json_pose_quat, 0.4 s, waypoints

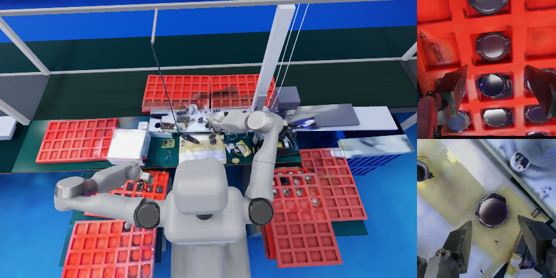R 557 -59 226, 17 15 -97, 77 -63 4, 52. L 271 406 107, -1 -1 -100, -97 23 1, 60. Camera -148 -28 1544, 46 0 -89, -3 -100 -2
{"right": {"position": [0.557, -0.059, 0.226], "rotation": [0.031, -0.897, -0.427, -0.107], "gripper": 0.052}, "left": {"position": [0.271, 0.406, 0.107], "rotation": [0.006, 0.621, -0.784, 0.000], "gripper": 0.060}}

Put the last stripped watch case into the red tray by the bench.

{"right": {"position": [0.557, -0.061, 0.250], "rotation": [0.038, -0.899, -0.422, -0.112], "gripper": 0.053}, "left": {"position": [0.273, 0.402, 0.129], "rotation": [0.005, 0.621, -0.784, 0.006], "gripper": 0.061}}
